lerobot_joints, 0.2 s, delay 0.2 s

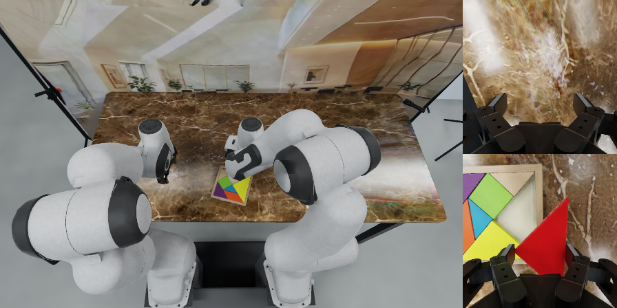R joints 4 8 16 -153 -5 160 -93, 389 -69 62, 0 0 -100, 96 -30 -1, 64. L joints -13 -17 18 -167 11 150 -124, 340 243 123, 0 0 -100, 97 -26 0, 85. Camera -139 9 1144, 48 -1 -88, -1 -100 1
{"right_j1.pos": 4.2, "right_j2.pos": 7.7, "right_j3.pos": 16.0, "right_j4.pos": -152.7, "right_j5.pos": -5.3, "right_j6.pos": 159.6, "right_j7.pos": -92.6, "right_grip.pos": 75, "left_j1.pos": -12.9, "left_j2.pos": -16.6, "left_j3.pos": 18.5, "left_j4.pos": -166.5, "left_j5.pos": 10.8, "left_j6.pos": 150.4, "left_j7.pos": -124.1, "left_grip.pos": 100}

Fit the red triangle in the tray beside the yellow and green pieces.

{"right_j1.pos": 7.0, "right_j2.pos": 8.5, "right_j3.pos": 16.9, "right_j4.pos": -153.4, "right_j5.pos": -7.5, "right_j6.pos": 161.6, "right_j7.pos": -88.2, "right_grip.pos": 28, "left_j1.pos": -12.9, "left_j2.pos": -16.6, "left_j3.pos": 18.5, "left_j4.pos": -166.5, "left_j5.pos": 10.8, "left_j6.pos": 150.4, "left_j7.pos": -124.1, "left_grip.pos": 100}
